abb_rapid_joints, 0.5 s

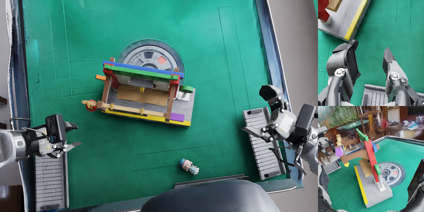R joints 48 22 -78 -117 -38 -31 -33, 338 -216 291, 62 77 17, 78 -59 -21, 120. L joints 15 -9 10 -100 58 -46 20, 331 255 171, 11 -79 -60, -99 -11 -4, 33. Camera 216 33 1147, 17 -2 -98, -13 -99 0
T_ROB_R: MoveAbsJ [48.3,22.1,-78.4,-117.3,-37.5,-31.0,-33.5], vmax, fine, tool0;
T_ROB_R: g_MoveTo 120.0;
T_ROB_L: MoveAbsJ [14.8,-9.1,9.7,-99.6,58.1,-46.3,20.2], vmax, fine, tool0;
T_ROB_L: g_MoveTo 33.5;

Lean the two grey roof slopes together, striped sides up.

T_ROB_R: g_MoveTo 120.6;
T_ROB_L: MoveAbsJ [7.4,-11.3,8.0,-113.3,40.9,-45.8,-29.2], vmax, fine, tool0;
T_ROB_L: g_MoveTo 31.9;
